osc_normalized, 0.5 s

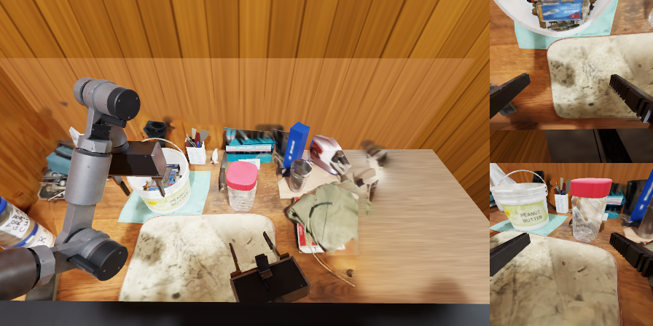R 412 -14 146, 90 32 -29, 34 -94 -1, 92. L 516 274 228, 1 0 -100, -3 -100 0, 92. Base. Head 0 48. Camera 145 1 760, 67 0 -74, 0 -100 1

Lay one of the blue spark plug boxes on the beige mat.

[0.000, 0.000, 0.000, 0.000, 0.000, 0.000, -1.00, 0.000, 0.000, 0.000, 0.000, 0.000, 0.000, -1.00, 0.152, -0.032, 0.000, 0.000, 0.000]
